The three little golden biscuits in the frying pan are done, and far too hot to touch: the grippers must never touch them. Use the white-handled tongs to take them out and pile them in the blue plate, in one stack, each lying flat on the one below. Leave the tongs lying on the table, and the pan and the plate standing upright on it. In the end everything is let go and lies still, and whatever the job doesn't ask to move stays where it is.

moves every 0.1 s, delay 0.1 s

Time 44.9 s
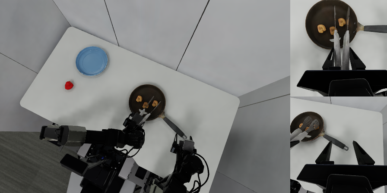C577 R551703252518557580598499479066 L498720272542573555581498441043

L503495496
L502496497
L501498499
hold
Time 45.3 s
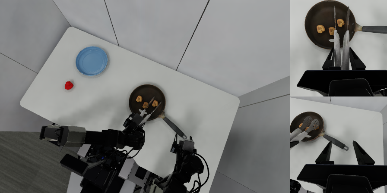C577 R551703252518557580598499479066 L499719271543572555581497441043

hold
L503509496499496500500
L506518493499494500500
L509520491499496502500
L509518492500497503500
L508509496500499501490
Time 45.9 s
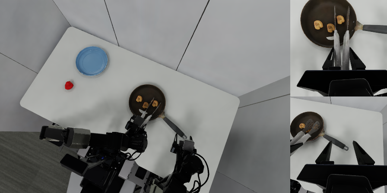C577 R551703252518557580598499479066 L501724269539573557585496447043

L504505498
L500503500500500500487
L500501500500500500490
L500501500500500500490
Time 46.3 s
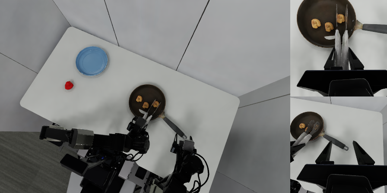C577 R551703252518557580598499479066 L502725268539572557585496447037

L500501500500500501491
hold
hold
hold
